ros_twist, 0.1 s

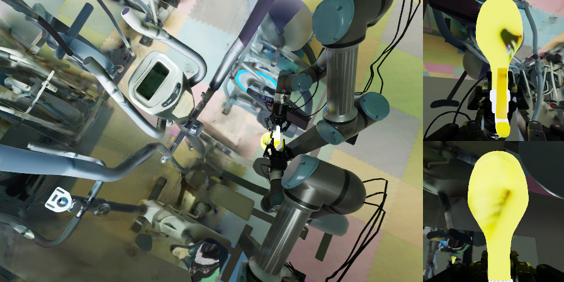R 251 -210 914, -29 86 -42, -95 -32 0, 30. L 237 -174 977, 30 -89 -35, 95 32 1, 48. Camera 410 191 2052, 10 -20 -97, -89 -45 0

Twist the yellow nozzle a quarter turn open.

right_twist: {linear: {x: 0.000, y: 0.000, z: 0.000}, angular: {x: 0.00, y: 0.00, z: 0.00}}
right_gripper: {position: 0.000}
left_twist: {linear: {x: -0.009, y: 0.029, z: 0.019}, angular: {x: -0.68, y: -0.23, z: 0.00}}
left_gripper: {position: 0.047}
